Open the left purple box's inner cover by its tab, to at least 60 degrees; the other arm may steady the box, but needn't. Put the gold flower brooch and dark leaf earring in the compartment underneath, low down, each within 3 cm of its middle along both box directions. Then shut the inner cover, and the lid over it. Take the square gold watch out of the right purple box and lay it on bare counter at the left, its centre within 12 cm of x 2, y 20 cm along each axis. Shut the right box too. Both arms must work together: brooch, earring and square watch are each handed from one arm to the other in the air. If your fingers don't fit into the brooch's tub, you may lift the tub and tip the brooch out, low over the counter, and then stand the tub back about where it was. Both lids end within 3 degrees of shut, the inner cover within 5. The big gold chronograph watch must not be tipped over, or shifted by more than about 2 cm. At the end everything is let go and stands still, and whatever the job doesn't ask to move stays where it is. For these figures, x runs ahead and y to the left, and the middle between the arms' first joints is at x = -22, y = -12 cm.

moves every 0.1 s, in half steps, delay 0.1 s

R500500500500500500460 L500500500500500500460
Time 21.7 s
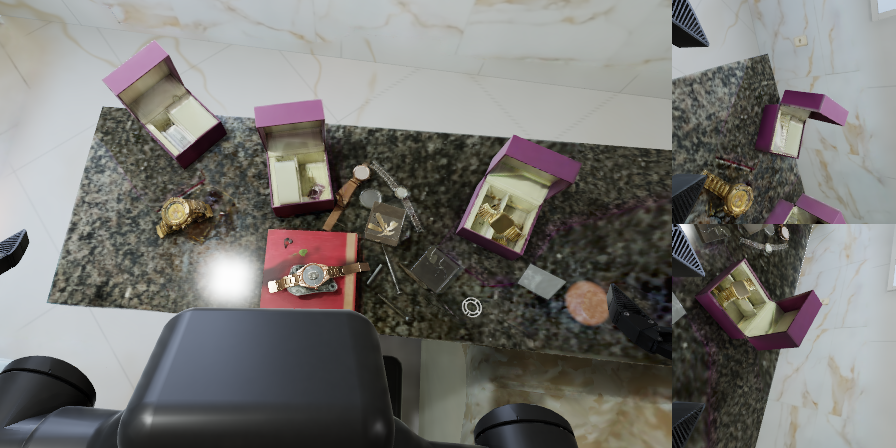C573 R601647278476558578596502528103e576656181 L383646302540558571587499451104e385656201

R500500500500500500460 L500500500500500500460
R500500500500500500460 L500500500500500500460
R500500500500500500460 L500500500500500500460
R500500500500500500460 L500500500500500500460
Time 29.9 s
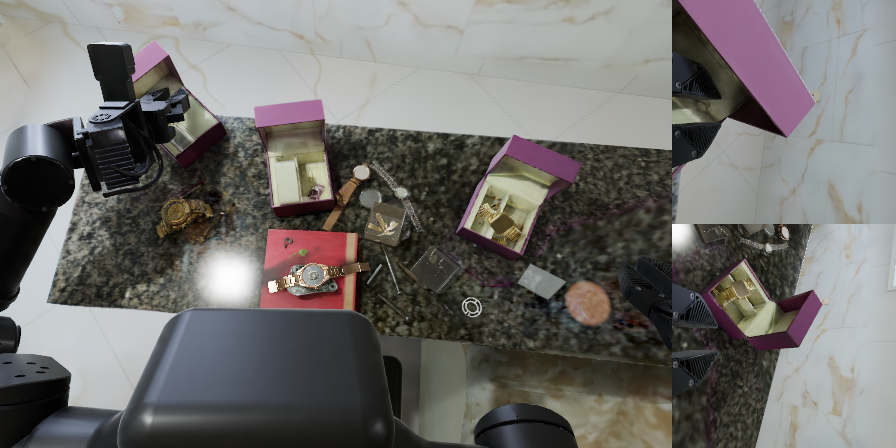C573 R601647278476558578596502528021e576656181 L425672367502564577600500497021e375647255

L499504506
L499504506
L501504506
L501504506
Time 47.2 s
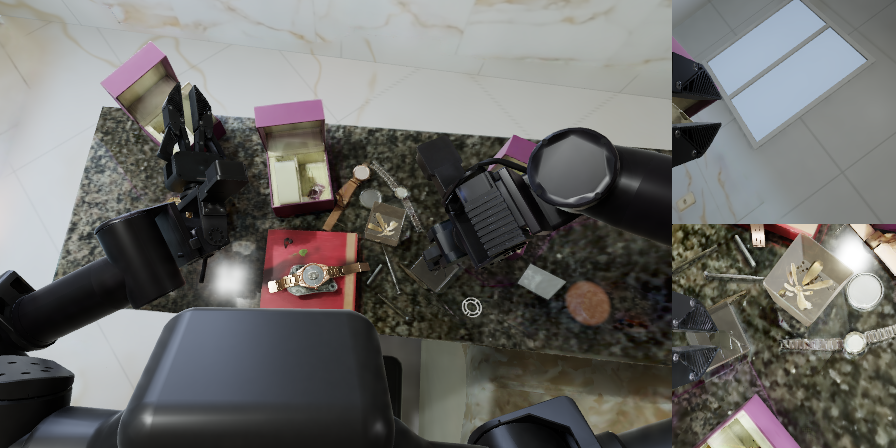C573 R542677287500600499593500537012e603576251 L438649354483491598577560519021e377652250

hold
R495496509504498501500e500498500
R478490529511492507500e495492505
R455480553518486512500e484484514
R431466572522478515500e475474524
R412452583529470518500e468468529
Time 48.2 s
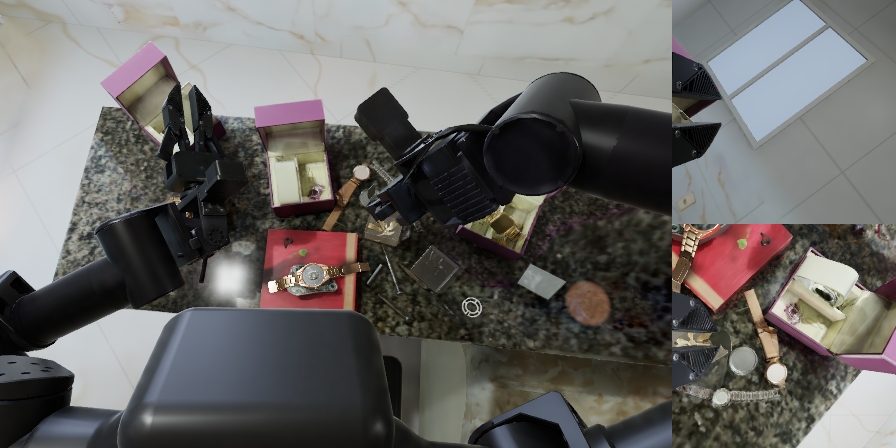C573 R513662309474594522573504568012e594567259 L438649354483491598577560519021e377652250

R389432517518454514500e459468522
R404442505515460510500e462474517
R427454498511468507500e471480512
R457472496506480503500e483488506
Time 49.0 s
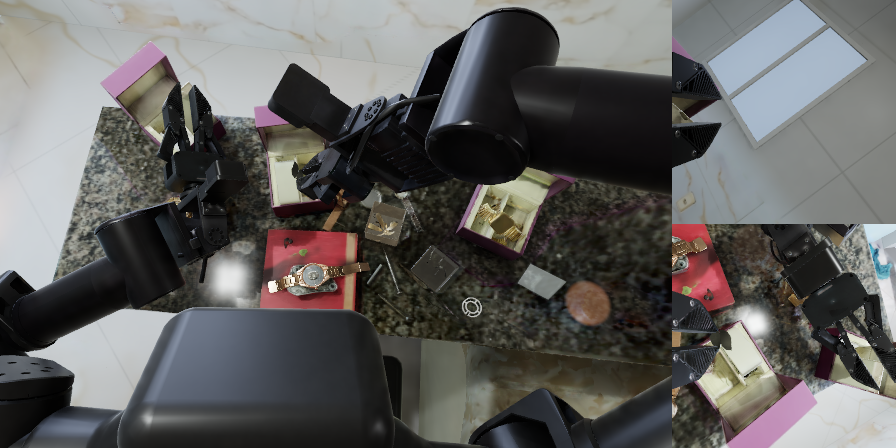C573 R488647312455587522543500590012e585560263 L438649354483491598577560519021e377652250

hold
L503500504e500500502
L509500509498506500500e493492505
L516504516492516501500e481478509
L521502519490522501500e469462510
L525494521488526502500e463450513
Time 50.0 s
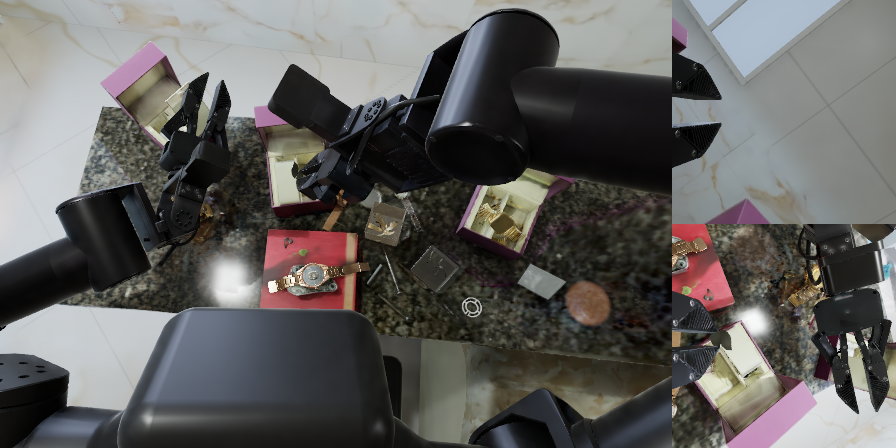C573 R488647312455587522543499590012e585560263 L450651359516509598578560482021e367637253

L526478486478540505500e455406494
L519472475480538505500e458402486
L514466466480536503500e465400479
L510464454480536503500e470402470
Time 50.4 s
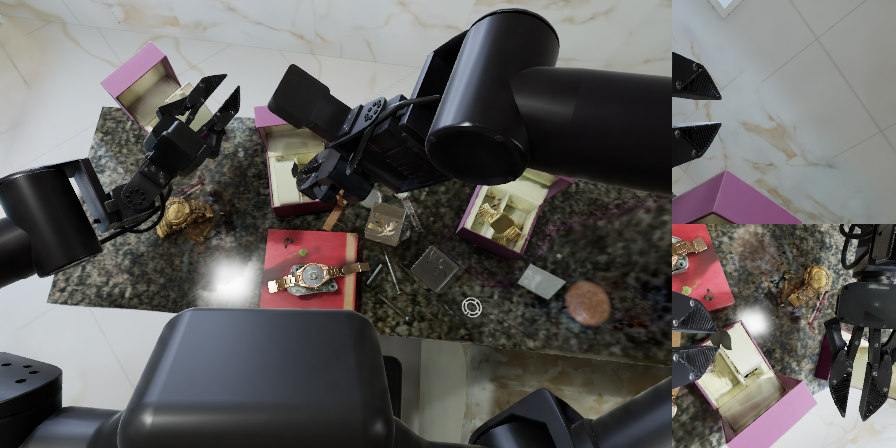C573 R488647312455587522543499590012e585560263 L458648354544525586567554449021e359619252

L503458449482532504500e475406463
L500456443482530504500e482412458
L498448444486528502500e488418455
L495444446488524500500e492426453
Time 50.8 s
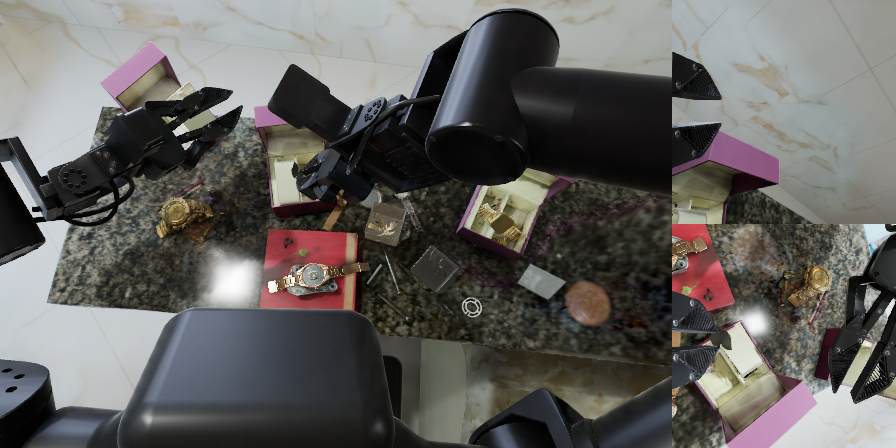C573 R488647312455587522543499590012e585560263 L461641342564538567551544426021e355602245

L494460444486520502500e498436454
L495462450490518501500e500448458
L497462460494514501500e501458464
L494474471496510501500e502470471
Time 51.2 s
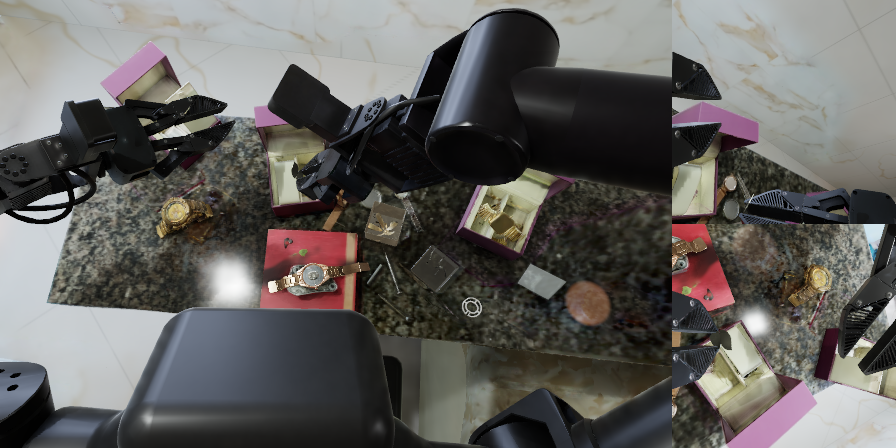C573 R488647312455587522543499590012e585560263 L462632330574543552539536415021e354590237

L496484482e501482480
L495494495e501492490
hold
hold
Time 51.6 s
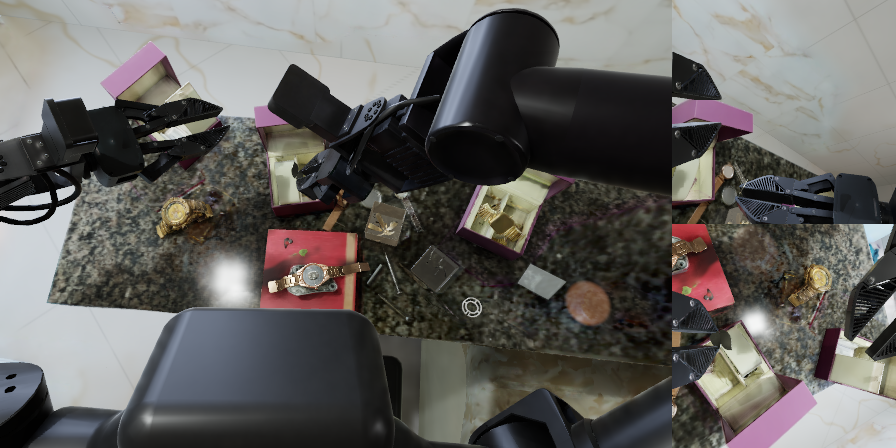C573 R488647312455587522543499590012e585560263 L461629327576543549536535414021e354587233

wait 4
L500502500498502498500e500504502
L505502503497506496500e497516510
L509500507495512495500e497534523
L517502506491520493500e497550537
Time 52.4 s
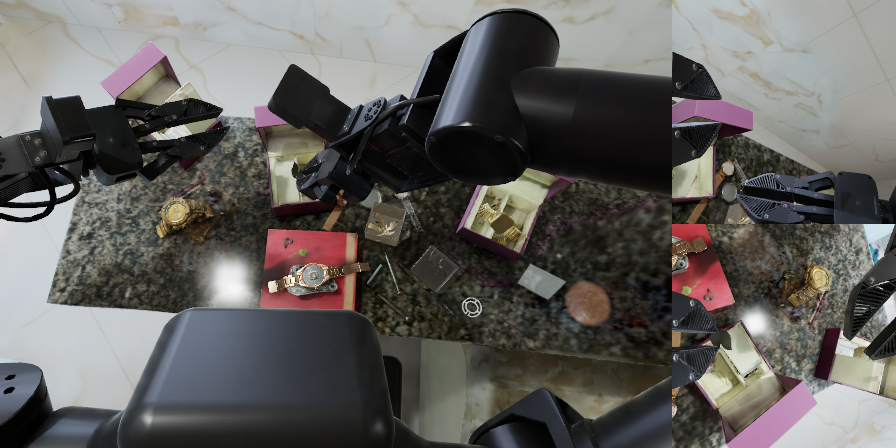C573 R488647312455587522543499590012e585560263 L461630327578544546533533412021e354589235

L523502507491526493500e501560548
L531504504489530491500e506564562
L536508499487536492500e514564571
L540510495487540496500e523560582
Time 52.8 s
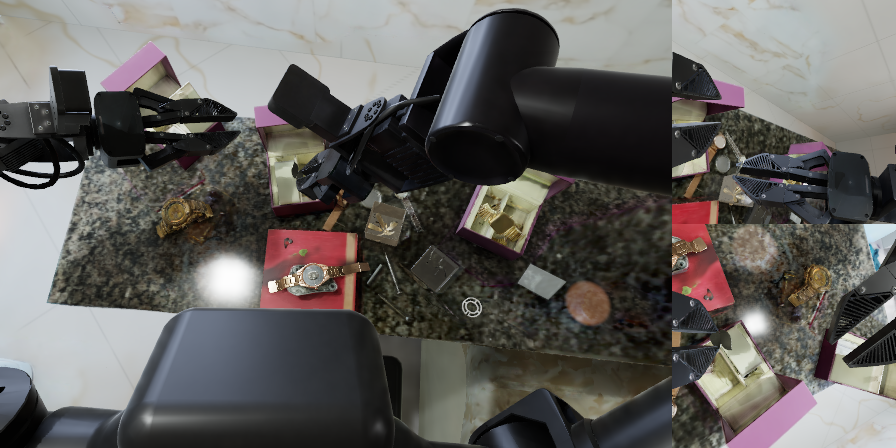C573 R488647312455587522543499590012e585560263 L466632326587544525515524404021e355600245

L543514488486542500500e532554588
L544516482484544502500e540546589
L542516480484544504500e546534589
L537514479485540506500e550524582
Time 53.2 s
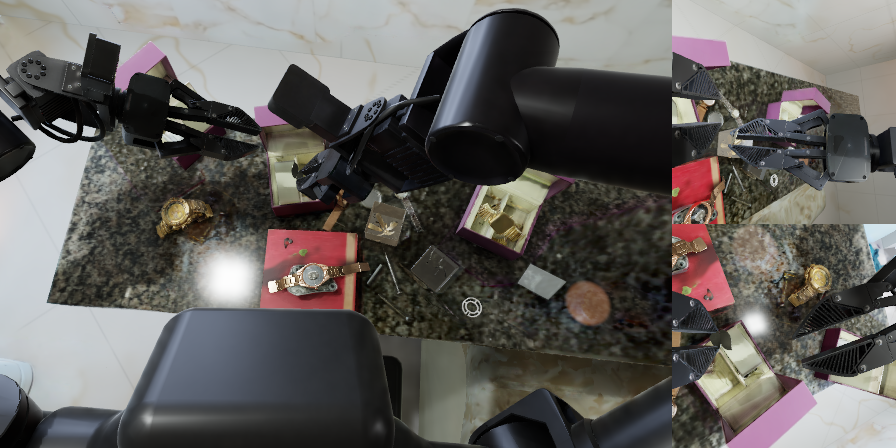C573 R488647312455587522543499590012e585560263 L473636322589546491484512402021e361610261

L532510480487536510500e548514572
L524508483491532509500e545506561
L518504487495524507500e534502544
L511502492497514505500e522500525
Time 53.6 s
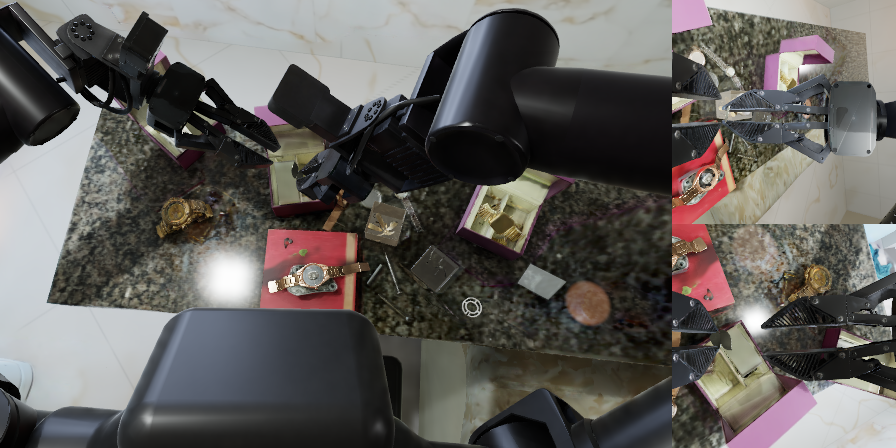C573 R488647312455587522543499590012e585560263 L478639317580549466460501408021e369613274

L506500497e510500511
hold
hold
hold
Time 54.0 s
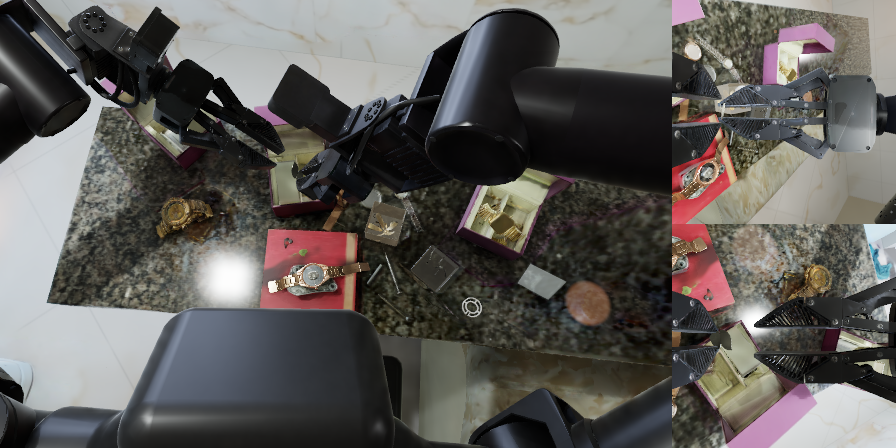C573 R488647312455587522543499590012e585560263 L479639317578550462457500410021e372613277

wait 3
L506504497
L511508494
L515510492
L513510490
L513510492
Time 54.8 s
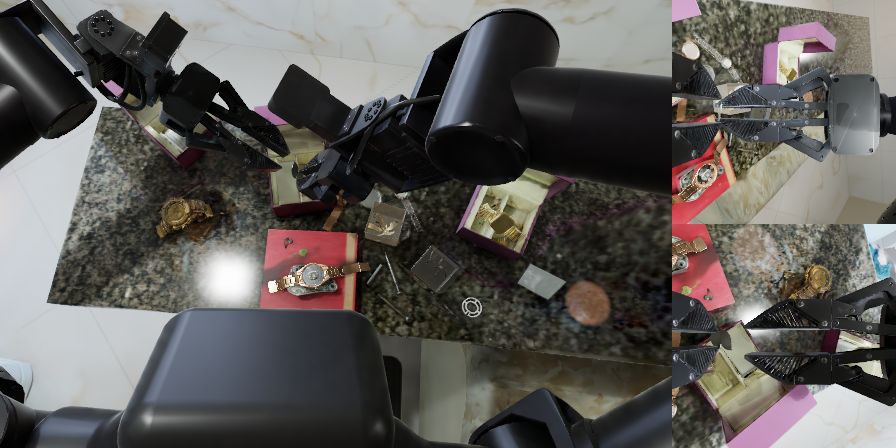C573 R488647312455587522543499590012e585560263 L481640316578550462457500410021e372613277

L511508492
L509506493
L507506495
L507508495
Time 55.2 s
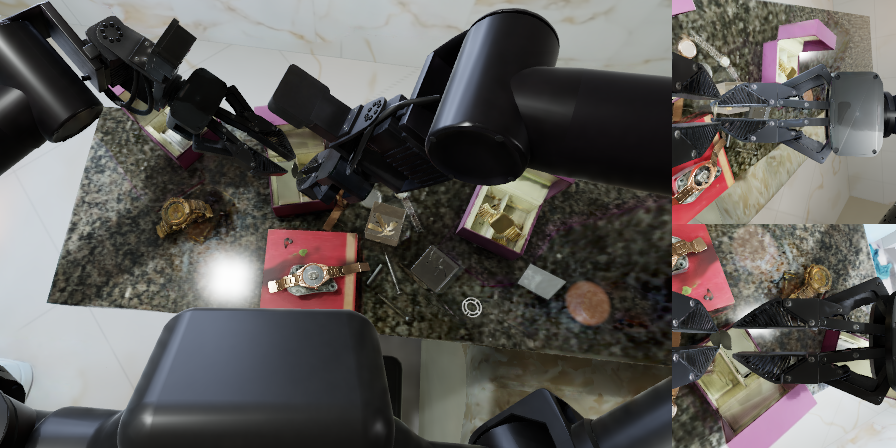C573 R488647312455587522543499590012e585560263 L483641315578550462457500410021e373614278

L507508493
L507506493
L507506495
L507506495
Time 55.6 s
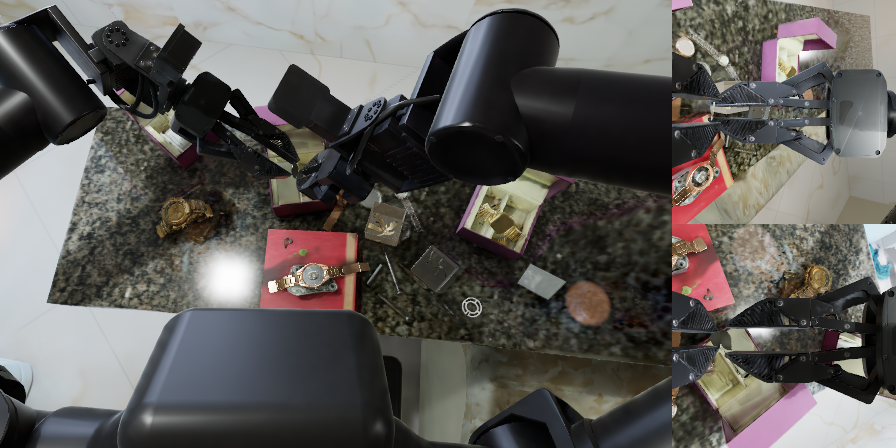C573 R488647312455587522543499590012e585560263 L484642314578550462457500410021e373614278

L505504495
L506504497
L506504497
L503506495
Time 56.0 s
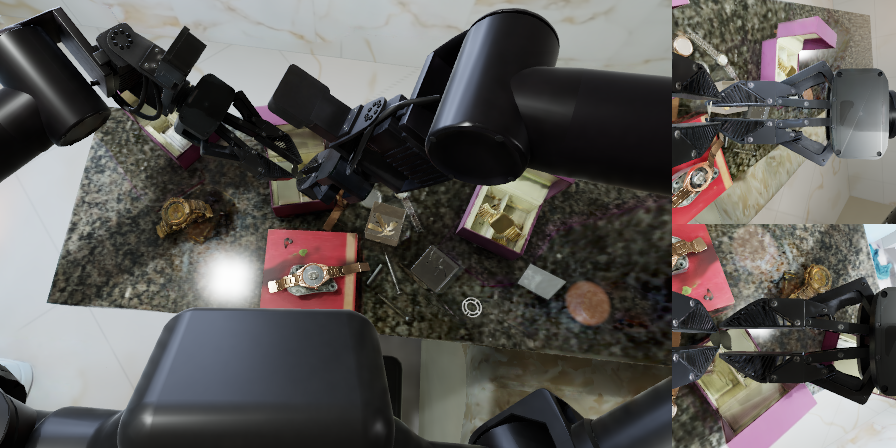C573 R488647312455587522543499590012e585560263 L485643314578550462456500410021e373614278

L503506495
L504504497
L506504497
L505504495
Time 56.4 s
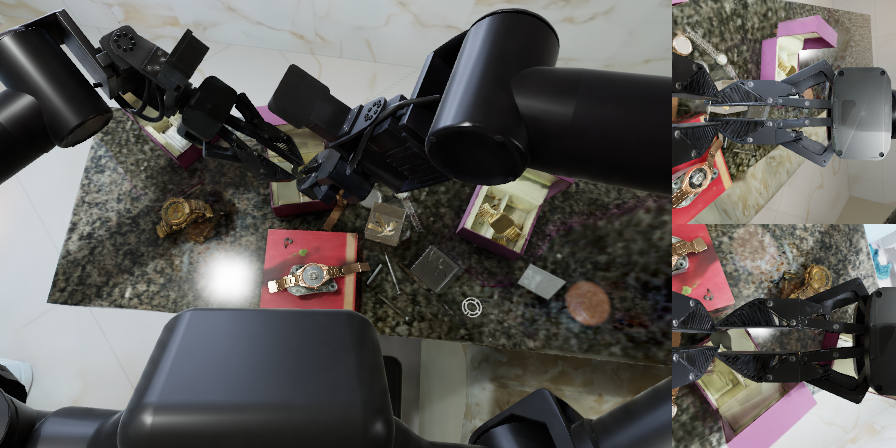C573 R488647312455587522543499590012e585560263 L486644314578550462457500410021e373615278

L505504495
L503504495
L504504497
L504504497500500500495
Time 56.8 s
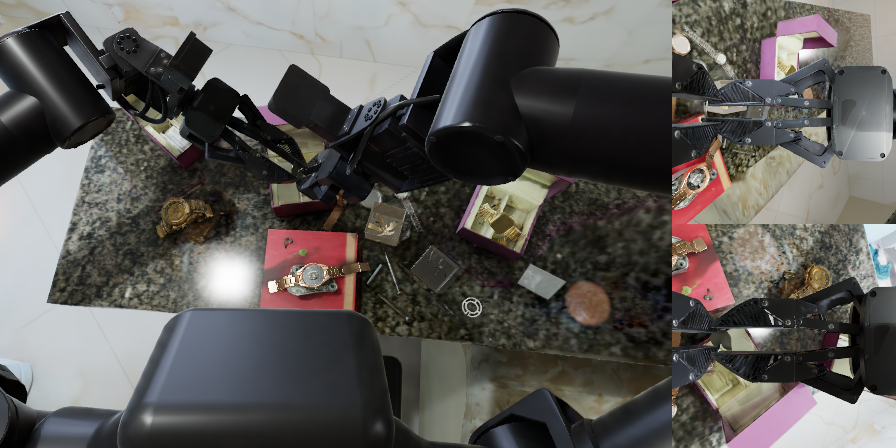C573 R488647312455587522543499590012e585560263 L486644313578550462456500410021e374615278

L502504498500500500495
L502504498500500500490
L501502496500500500491
L501502496498500500492
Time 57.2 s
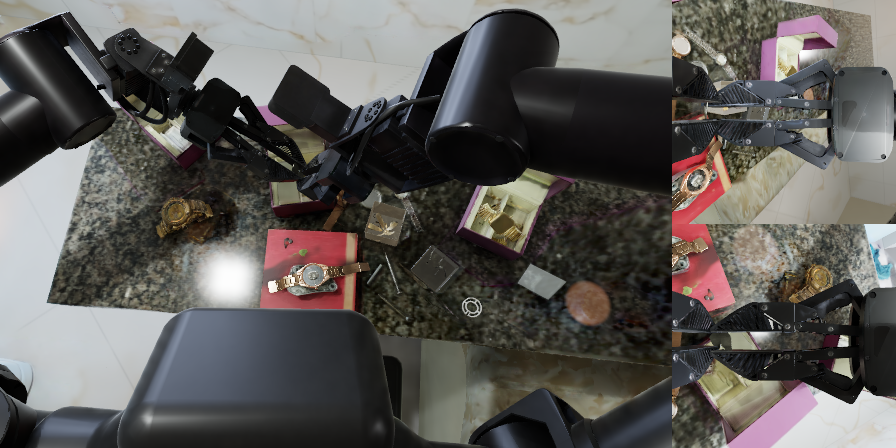C573 R488648312455587522543499590012e585560263 L487644313578550463457500410014e374615278

L500502498500500500494
R496498501 L500502500500500498495
L500502500500500500495
L500502500500500500495
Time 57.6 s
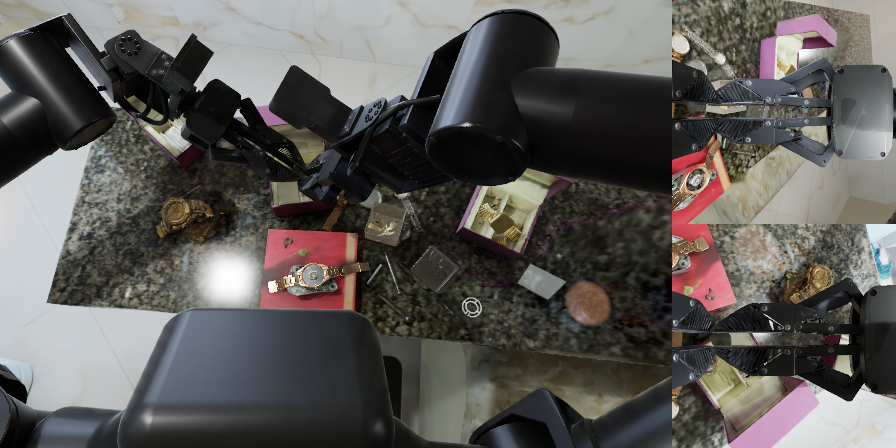C573 R488648312456587522543499590012e585560263 L487644313578550462456500410011e374615278

R498498500 L500500500500500500505
hold
hold
hold
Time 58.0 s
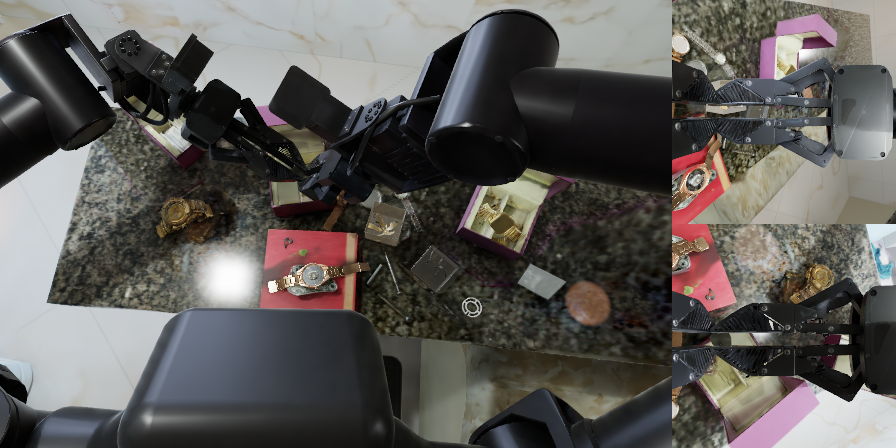C573 R488648312456587522543499590012e585560263 L487644313578550462456500410011e374615278

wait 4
R498498500500500500518
R498498500500500500518
R498498502500500500514
R501498504502500500506
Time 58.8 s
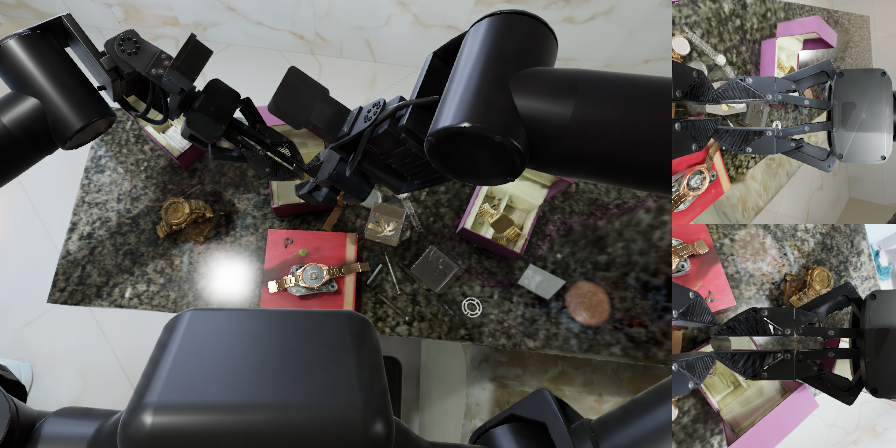C573 R488648311455587521543500590025e585560263 L487644313578550463457500410011e374615278

R501498504 L499502496
R503498504 L499502496
R503498504 L499502496
L501502496
R508488501500502500540 L499502496
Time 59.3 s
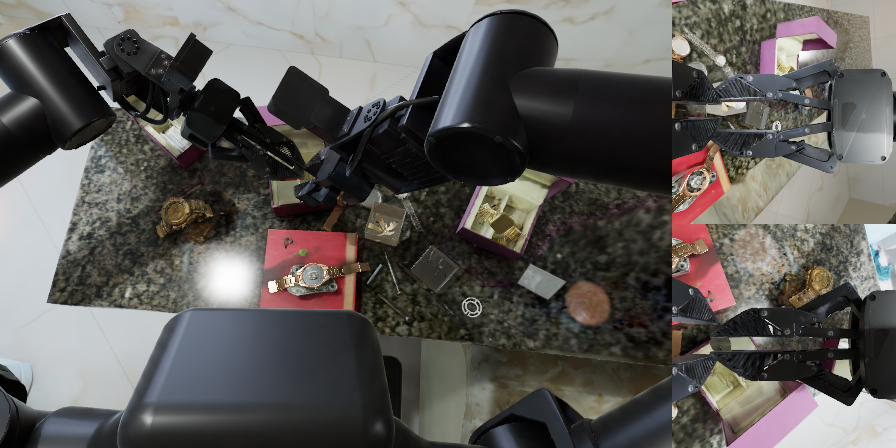C573 R488648311455587521543500590028e585560263 L487644314578550463457501410011e374615278

R514474496500502500540 L499502496
R522464487498500498540
R528456482498500498524
R521472489500500498512
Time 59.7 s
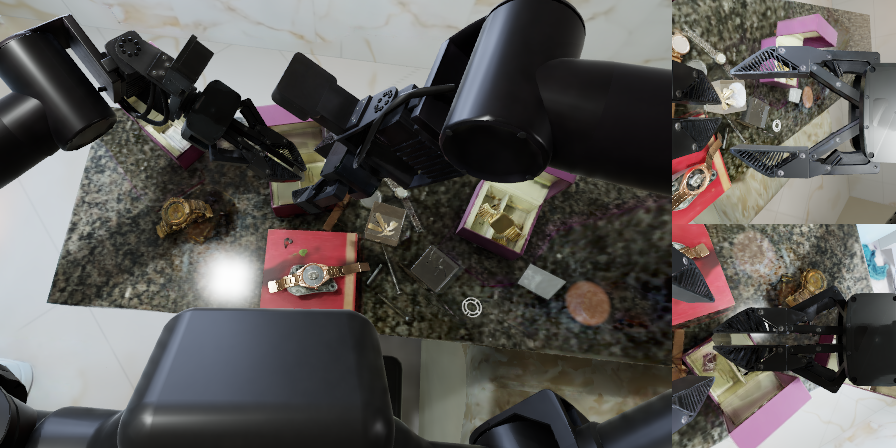C573 R490641311455586522543499590071e586558260 L487645313578550462457500410011e374615278

R511494494498500498505
R507510493
R507510495
R507512493
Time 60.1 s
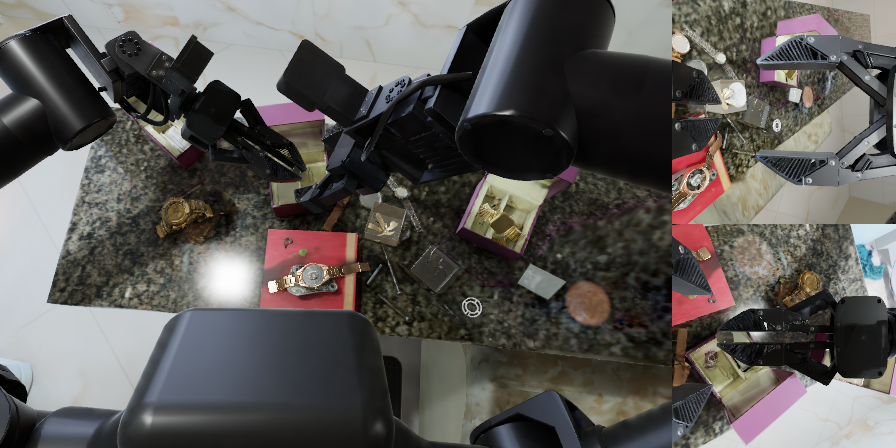C573 R491637311454586523543499590079e588557258 L487645313578550462456500410011e374615278

R507512491
R505510493
R503506495
R501504496
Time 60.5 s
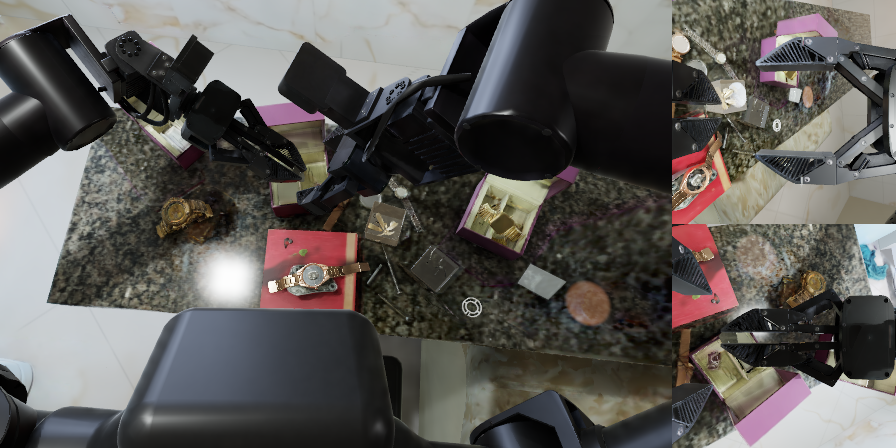C573 R492638310455586522543500590079e588557258 L487645313578550462456500410011e374615278

hold
hold
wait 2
L491498511505502503500e501492504
L467494543517508510500e506472513
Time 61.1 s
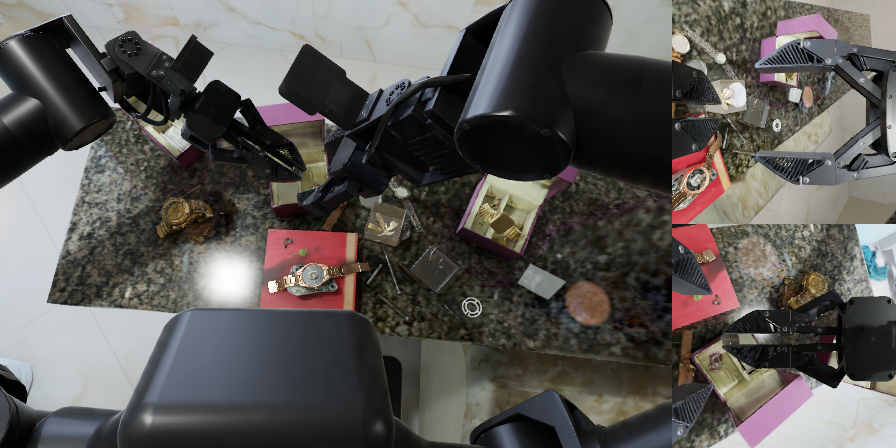C573 R492638310455587522543500590079e588557258 L486645313578550462456500410011e374614279

L432488582535514519500e509446521
L399480607545518532500e511428523
L376472612546518540500e513420518
L380464599540512539500e510426511
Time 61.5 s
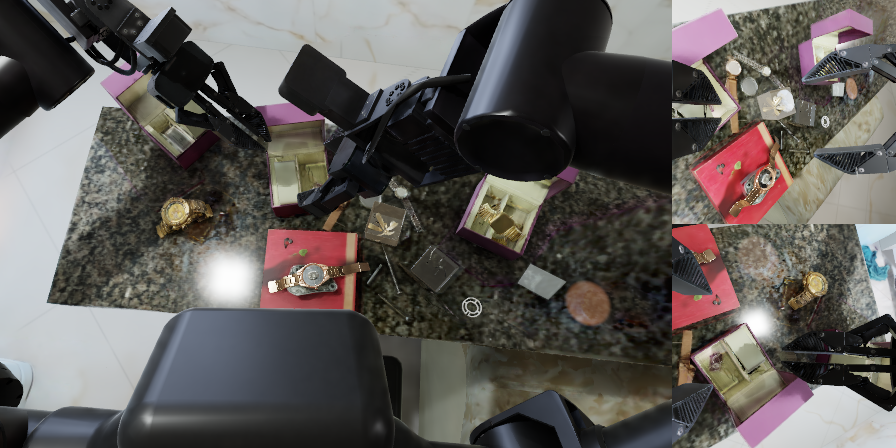C573 R492638310455587522543500590079e588557258 L470644328562571468444511418011e375605282

L414468566526506527500e505448503
L466480529512502511500e502476502
L493494507
hold
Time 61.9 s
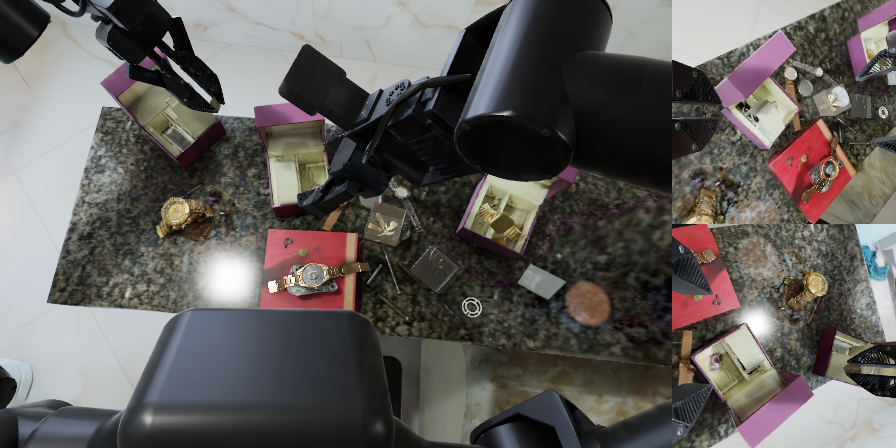C573 R492638310455587522543500590079e588557258 L456639339549584477439515422011e377596283

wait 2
L490512514505500507500e505494505
L462534546516504526500e518480516
L424550581529510549500e534460526
L392542597533512562500e542448527
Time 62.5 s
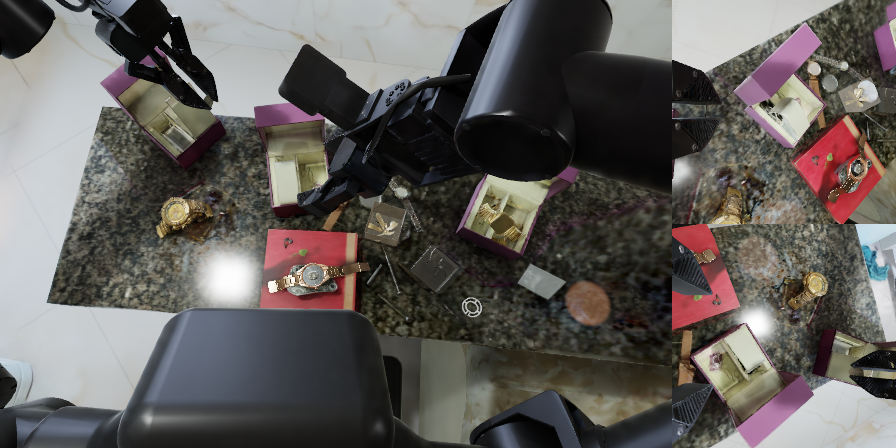C573 R492638310455587522543500590079e588557258 L449645346536592483435512425011e379594285

L383516591530510560500e539446521
L412496564520506542500e526460511
L463490527508502517500e513480504
L493494507
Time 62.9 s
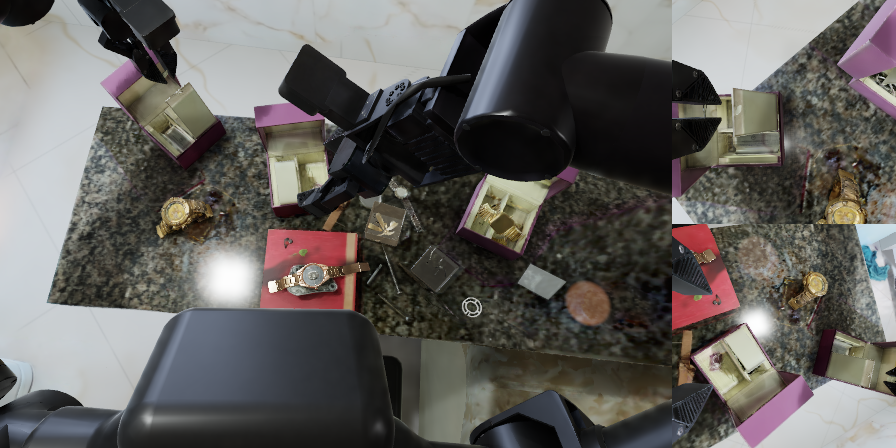C573 R492638310455587522543500590079e588557258 L430649360501600499428500431011e385586288

hold
hold
hold
R501500504500500502500e504504499
R500500514501500508500e514516498
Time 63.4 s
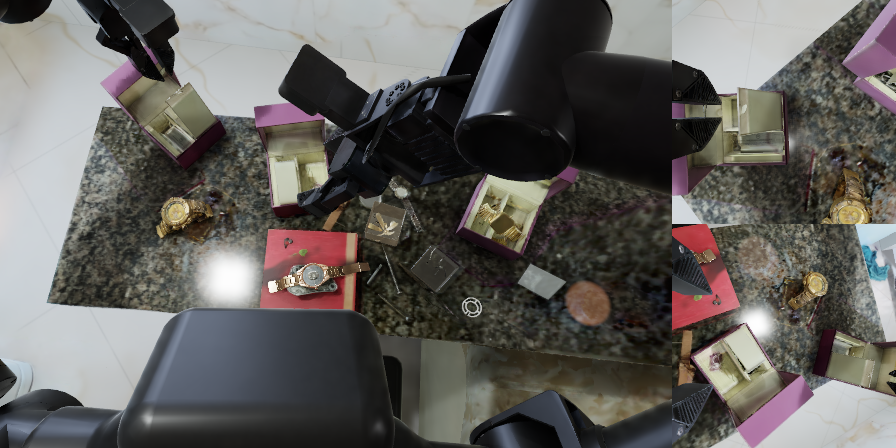C573 R492638310455587522543500590079e588558258 L429649361500600499428500431011e386585289

R500500530504502518500e530534498
R503504540503502524500e544550494
R512508545504502530500e551564489
R521512550505504534500e558576480
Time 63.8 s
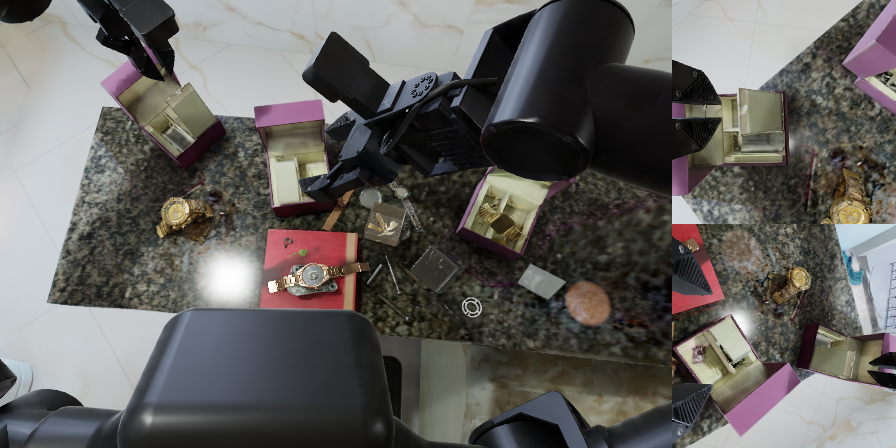C573 R492638317444579525543502590079e594565256 L429649361500600499428500431011e386585289

R536522545505504534500e560586470
R550532538508502531500e559590458
R562542524508502529500e557592444
R571552504507500525500e549588433
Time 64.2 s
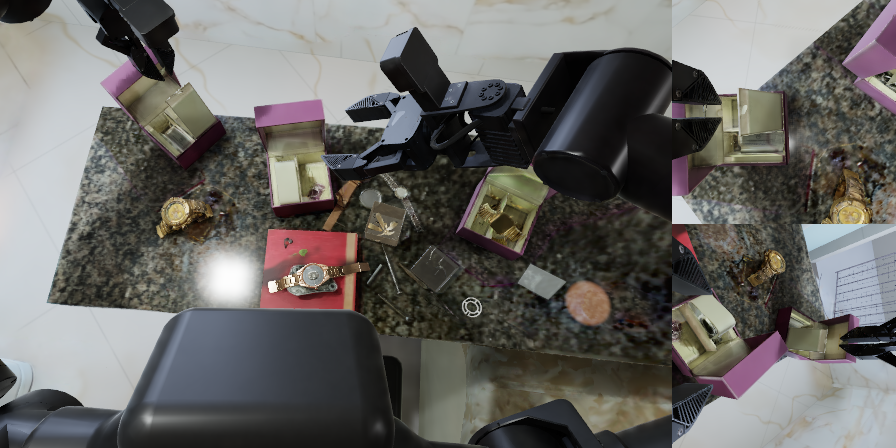C573 R500642326428562530542505590079e606582249 L429649361500600499428500431011e386585289

R579562485509500521500e544580421
R580568465508498515500e535570413
R578574447507496509500e526560410
R572574434505494505500e518546411
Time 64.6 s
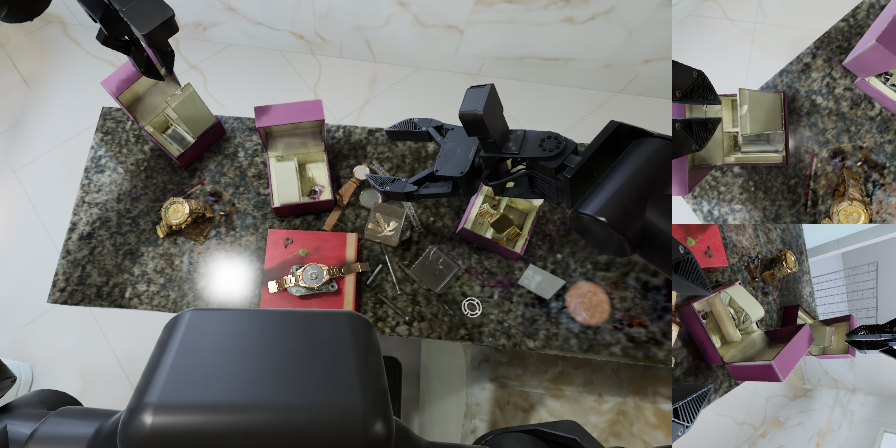C573 R515653322420550532539503592079e614597234 L429649361500600500428500431011e386585289

R564570425502492502500e511534416
R554562424502492498500e504522425
R543554430501494496500e501512435
R531540443500496498500e499508452
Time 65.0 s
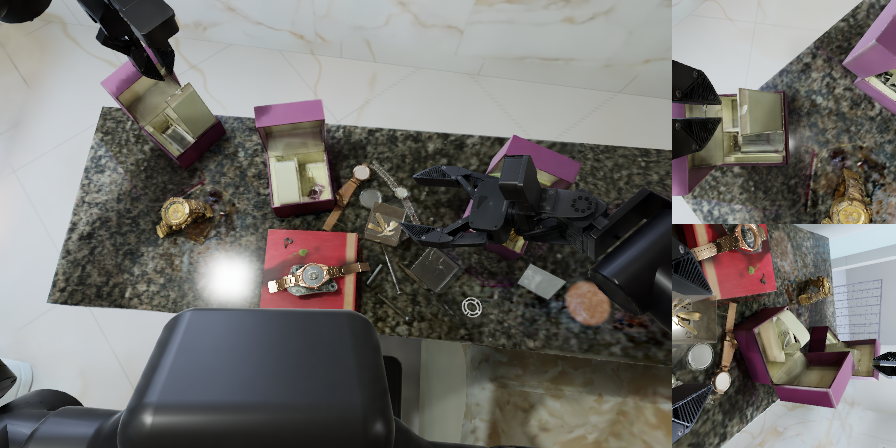C573 R527667307418549529533499595079e616603218 L429649361500600500428500431011e386585289

R517522465e498504472
R509506489e498502488
hold
hold
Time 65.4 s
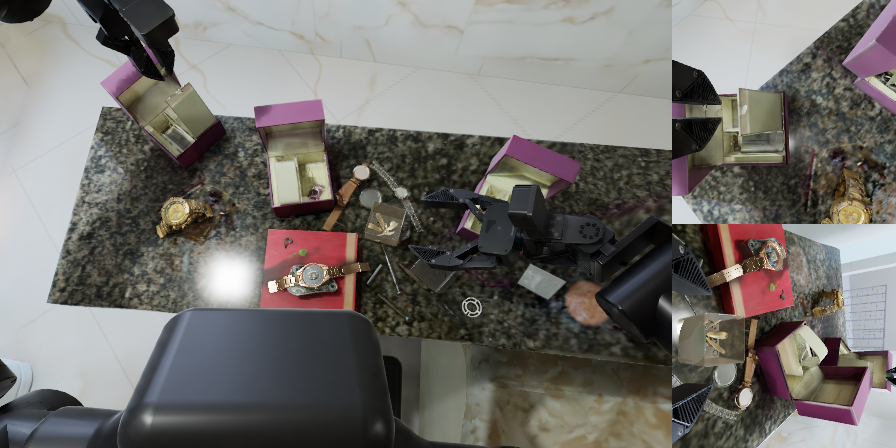C573 R530671301418550527532500595079e616604212 L429649361500600500428500431011e386585289

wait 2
R496500503 L500512500500498500500
R493504505502498498500 L498524498500496500500
R490506503 L497534494500494502500
R490508503 L495536495500494502500
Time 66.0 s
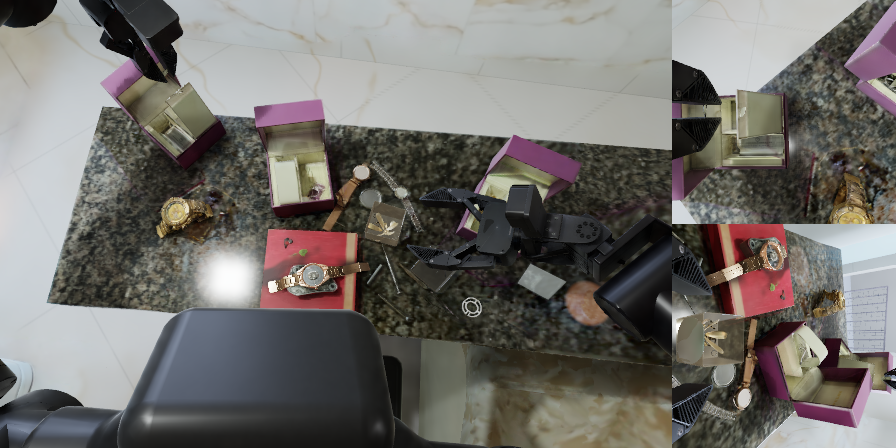C573 R529671302418550527531499595079e616604213 L430651361500600501429501429011e385585289

R490508503 L497534494498494500500
R490510503 L495534495498494500500
R494508503 L495526495e498496498
R494508501 L501524492e498494498
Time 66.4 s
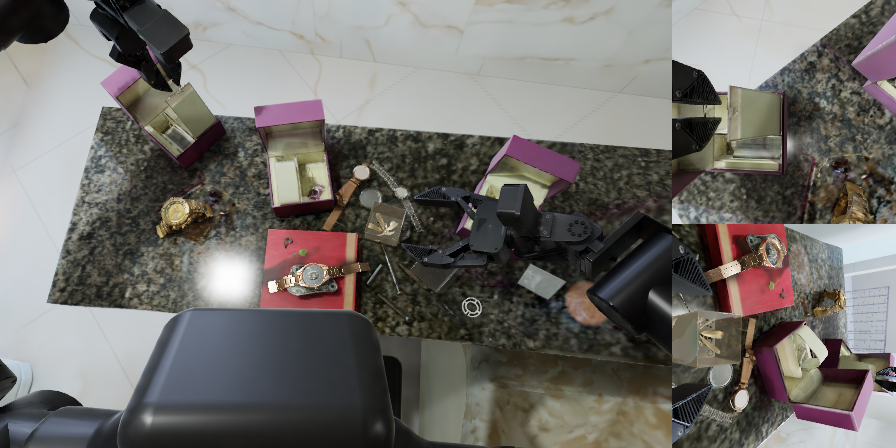C573 R527672302418550527531499595079e616604216 L429657361500600501432500427011e384587288

R494508503 L507520491
R492508501 L512524486
R492508503 L510526486
R492508501 L508528485
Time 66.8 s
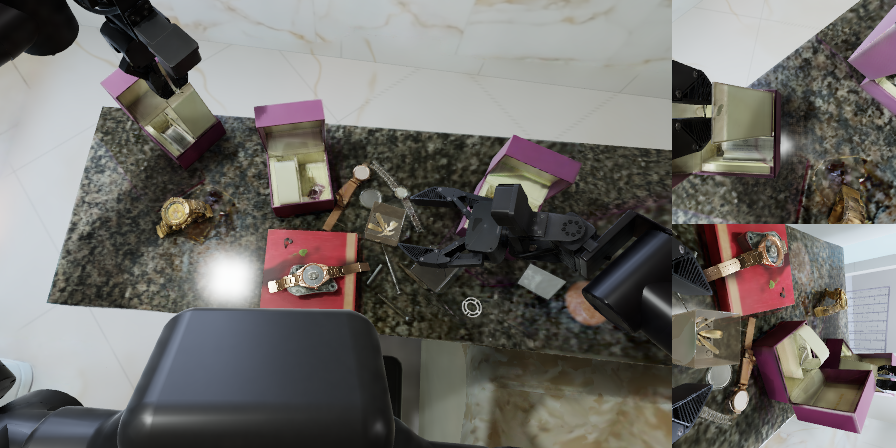C573 R526673303418550527531499595079e616604217 L431661359500600501432500427011e384587288

R492508503 L508530485
R492508503 L510530485
R494506501 L507524489
R494506501 L501524494
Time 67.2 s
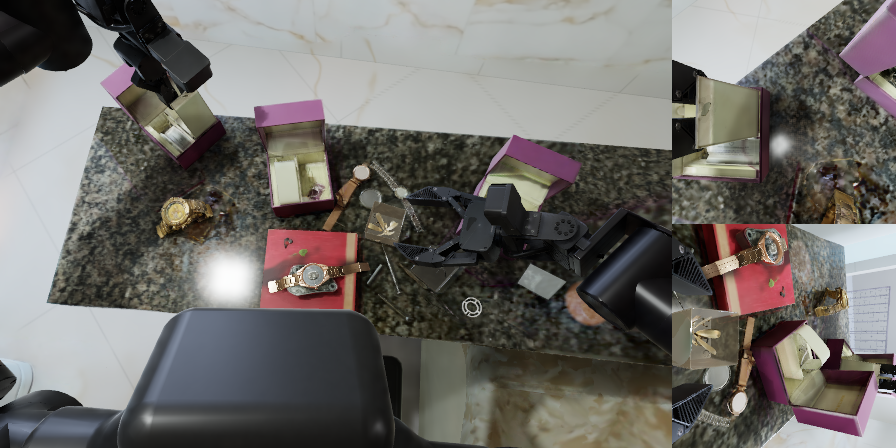C573 R524675303418550527531498595079e616605219 L433666357500600501432500427011e384588288

R494508503 L499530496
R492508503 L499534494
R492508501 L499534494
R492508501 L499534496
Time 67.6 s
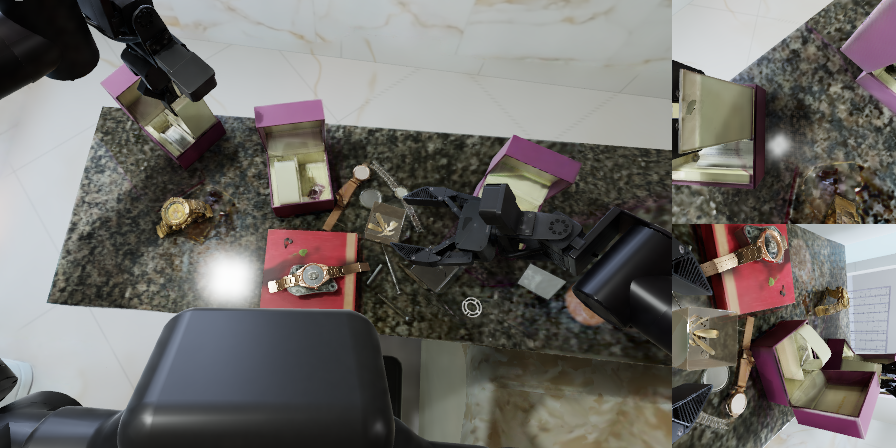C573 R523676304418550527531498595079e616605221 L433671357500600501432500427011e384590288

R492508501 L499534496
R492508503 L499534496
R494506503 L499524496
R488510504 L499524496
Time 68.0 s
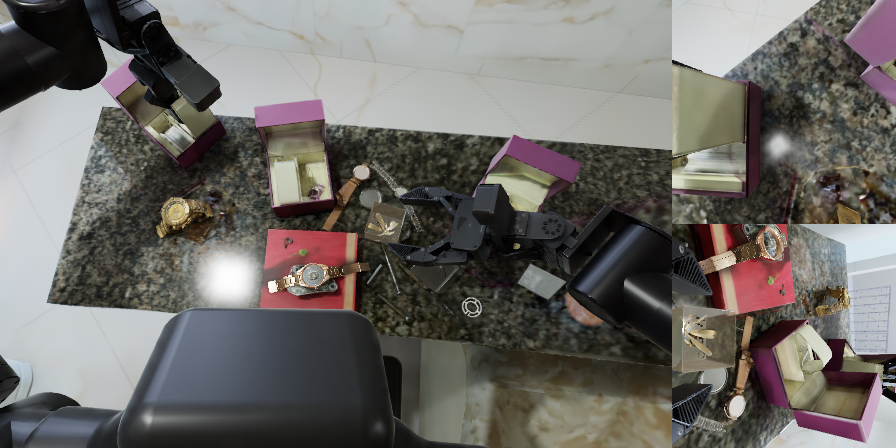C573 R522677304418550527531498595079e616605223 L433677357500600501432500427011e384592289

R481516507 L500526498
R480516503 L497526496
R490510499498498500494 L497516496498498500514
R498504500500500500494 L500506498498498500507
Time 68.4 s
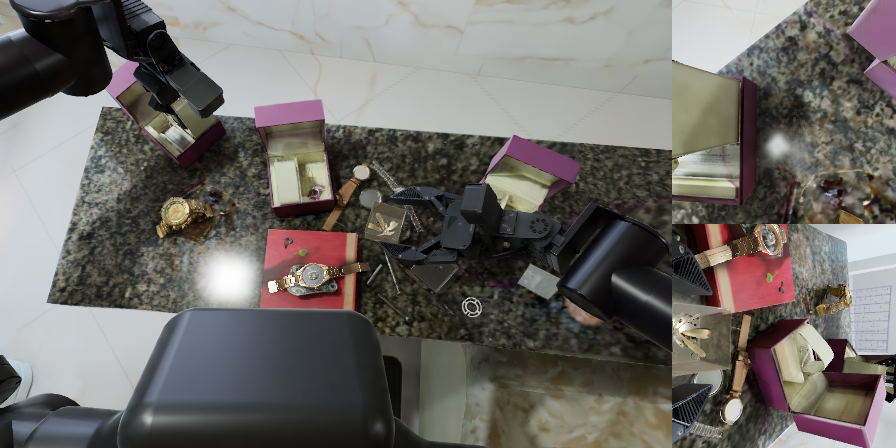C573 R518679305418550527530499595079e615605226 L433681357500600501432500427012e385593290

R500502502500500500488
R500502500500500500488
R500502500500500500488 L500502498
R502502500500500500488 L500502498
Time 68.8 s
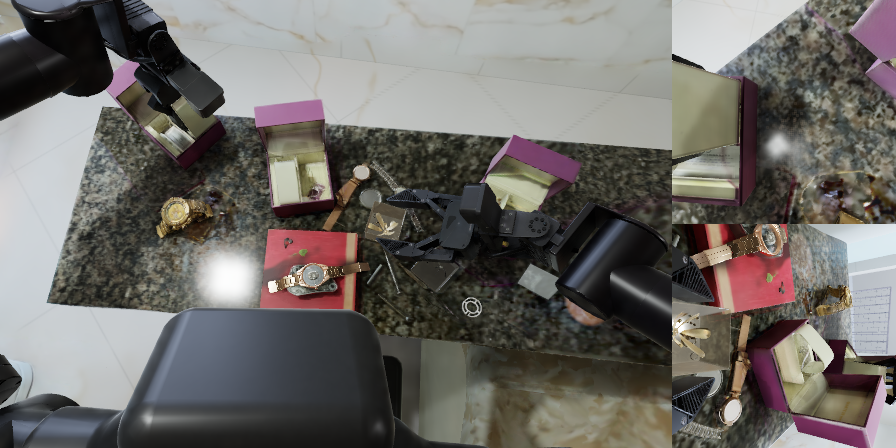C573 R518679305418550527530498595067e615605227 L433681357499600500433500426018e385593290

R502502500500500500488 L502502498
R500502500500500500488
R500502500498500500488
R500502500498500500494
